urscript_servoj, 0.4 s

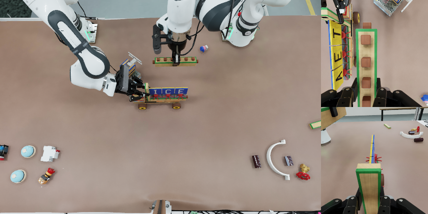R joints 3 22 32 -124 89 142 -136, 454 -50 170, -2 86 -50, 100 2 0, 32. L joints -18 2 -36 -116 2 118 34, 350 84 281, 1 -1 -100, -100 -2 -1, 32. Camera 861 37 1038, -35 -2 -94, -1 100 -2
servoj([0.0583, 0.3775, 0.5669, -2.1570, 1.5572, 2.4833, -2.3674]) # right
rq_move(162) # right
servoj([-0.3172, 0.0358, -0.6215, -2.0227, 0.0431, 2.0677, 0.5992]) # left
rq_move(162) # left

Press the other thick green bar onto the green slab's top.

rq_move(255) # right
servoj([-0.3066, 0.2260, -0.5788, -1.8346, 0.1516, 2.0163, 0.6180]) # left
rq_move(255) # left
